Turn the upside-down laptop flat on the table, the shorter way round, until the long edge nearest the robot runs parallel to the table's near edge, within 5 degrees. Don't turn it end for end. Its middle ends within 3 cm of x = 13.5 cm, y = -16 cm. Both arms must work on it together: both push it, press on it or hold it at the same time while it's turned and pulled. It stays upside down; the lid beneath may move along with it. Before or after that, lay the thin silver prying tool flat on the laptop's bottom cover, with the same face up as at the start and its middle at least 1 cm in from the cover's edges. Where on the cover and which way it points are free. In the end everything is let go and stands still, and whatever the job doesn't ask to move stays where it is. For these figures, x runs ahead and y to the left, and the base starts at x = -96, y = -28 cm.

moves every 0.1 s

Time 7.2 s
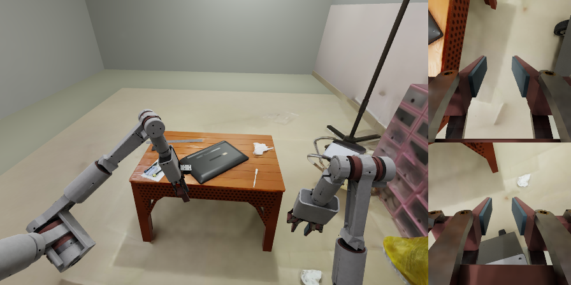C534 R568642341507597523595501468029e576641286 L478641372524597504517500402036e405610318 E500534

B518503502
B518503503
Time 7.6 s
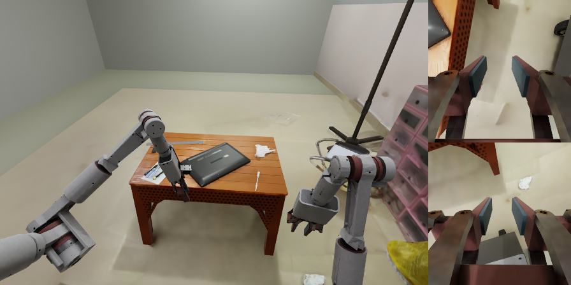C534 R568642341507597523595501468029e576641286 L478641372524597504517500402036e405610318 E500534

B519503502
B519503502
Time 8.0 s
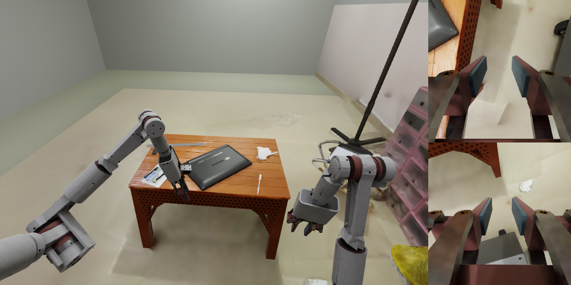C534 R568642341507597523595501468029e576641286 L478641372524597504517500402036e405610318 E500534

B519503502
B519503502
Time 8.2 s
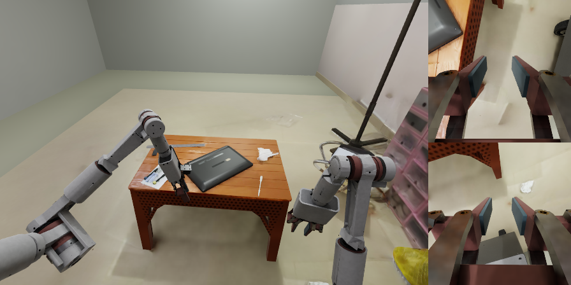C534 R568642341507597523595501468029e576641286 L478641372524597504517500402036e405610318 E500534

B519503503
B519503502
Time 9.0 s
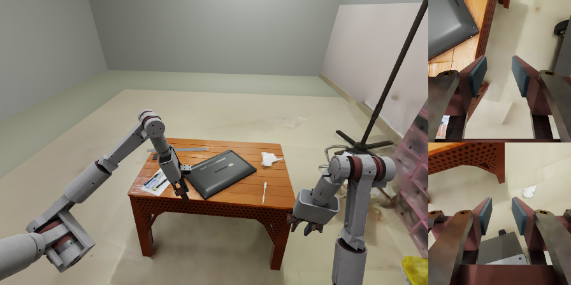C534 R568642341507597523595501468029e576641286 L478641372524597504517500402036e405610318 E500534

B519503503
B519503502
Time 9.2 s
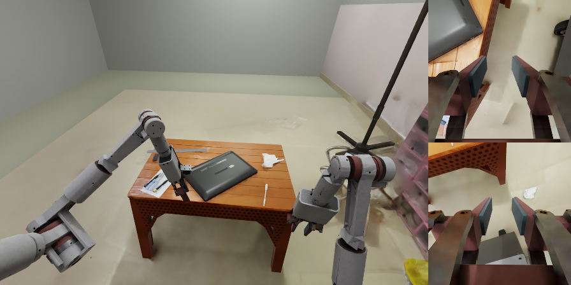C534 R568642341507597523595501468029e576641286 L478641372524597504517500402036e405610318 E500534

B519503502
B519503502
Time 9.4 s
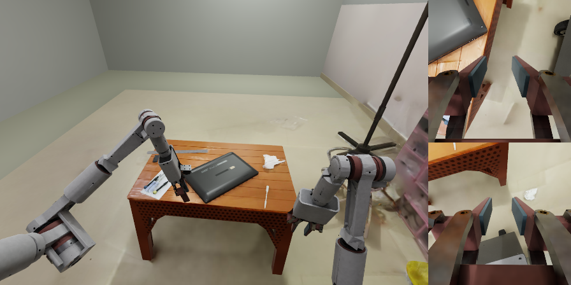C534 R568642341507597523595501468029e576641286 L478641372524597504517500402036e405610318 E500534

B519503502
B519503503
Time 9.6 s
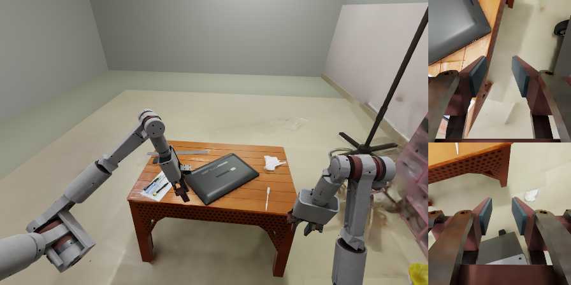C534 R568642341507597523595501468029e576641286 L478641372524597504517500402036e405610318 E500534

B519503503
B519503502
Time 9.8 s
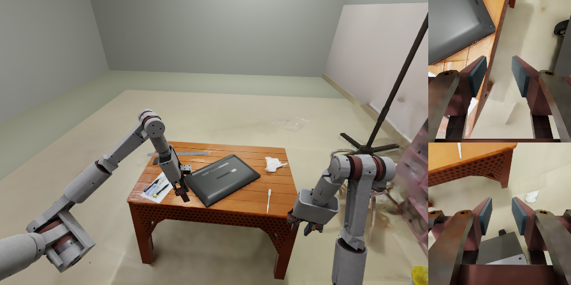C534 R568642341507597523595501468029e576641286 L478641372524597504517500402036e405610318 E500534

B519503502
B519503502
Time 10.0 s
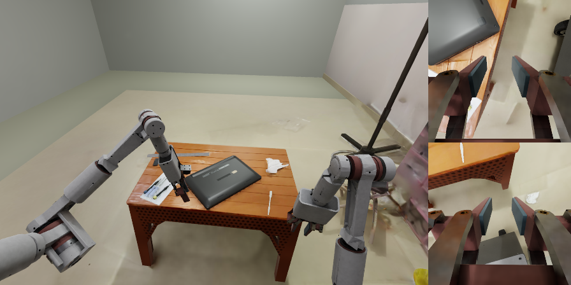C534 R568642341507597523595501468029e576641286 L478641372524597504517500402036e405610318 E500534

B519503502
B519503502
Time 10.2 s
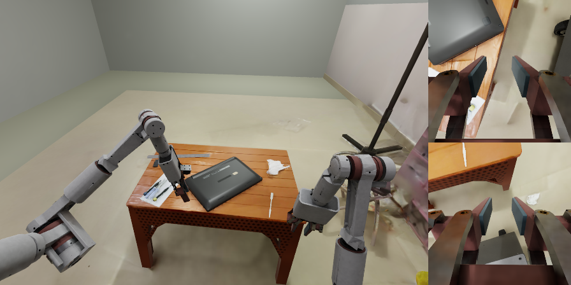C534 R568642341507597523595501468029e576641286 L478641372524597504517500402036e405610318 E500534

B519503502
B519503502
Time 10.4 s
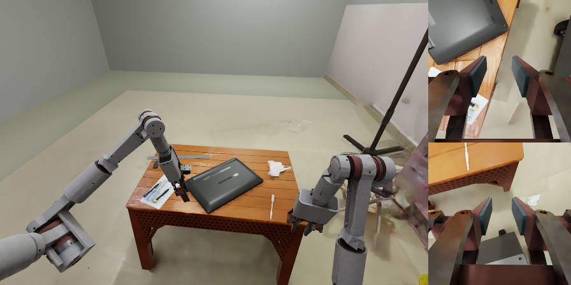C534 R568642341507597523595501468029e576641286 L478641372524597504517500402036e405610318 E500534

B519503503
B519503503
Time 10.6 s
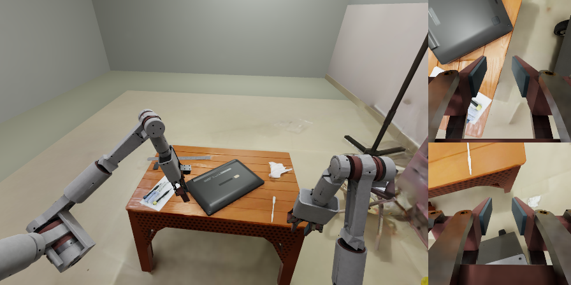C534 R568642341507597523595501468029e576641286 L478641372524597504517500402036e405610318 E500534

B519503503
B519503502
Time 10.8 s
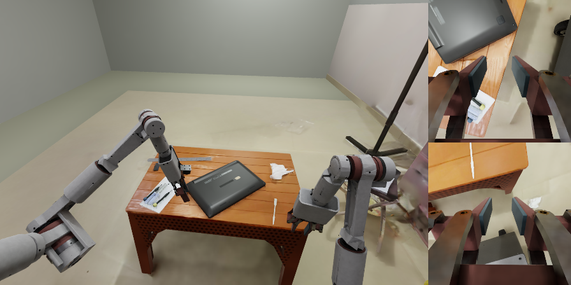C534 R568642341507597523595501468029e576641286 L478641372524597504517500402036e405610318 E500534

B519503502
B519503502
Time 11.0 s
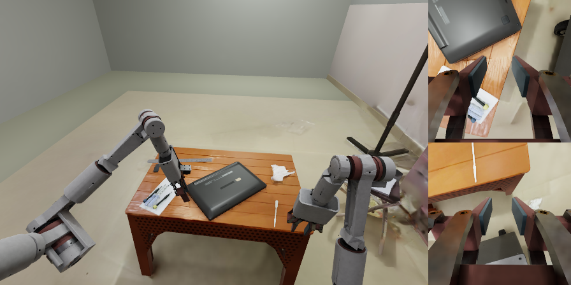C534 R568642341507597523595501468029e576641286 L478641372524597504517500402036e405610318 E500534

B519503502
B519503502
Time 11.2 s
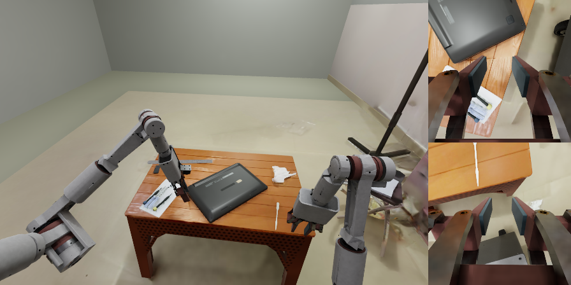C534 R568642341507597523595501468029e576641286 L478641372524597504517500402036e405610318 E500534

B519503502
B519503502
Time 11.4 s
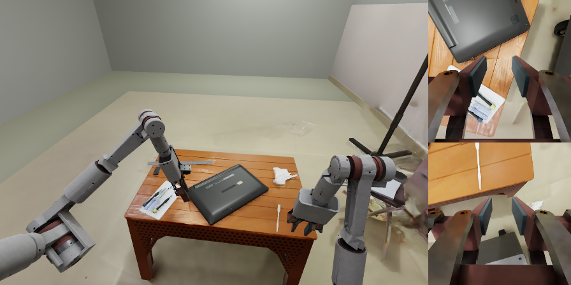C534 R568642341507597523595501468029e576641286 L478641372524597504517500402036e405610318 E500534

B519503502
B519503502
